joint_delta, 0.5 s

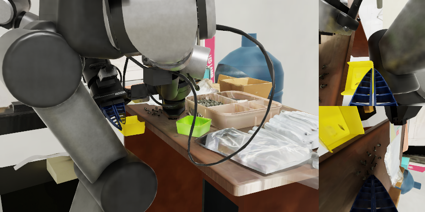R joints 9 -33 49 -115 160 -26 -18, 208 30 10, 39 69 -61, 29 53 80, 0. L joints 28 37 -28 -114 -110 -52 13, 62 52 -19, -2 -77 -64, -99 12 -11, 2. Camera -297 -723 267, 51 82 -26, 85 -53 0

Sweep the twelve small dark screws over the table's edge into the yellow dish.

R437428560492426513470500 L500499499494494497494498
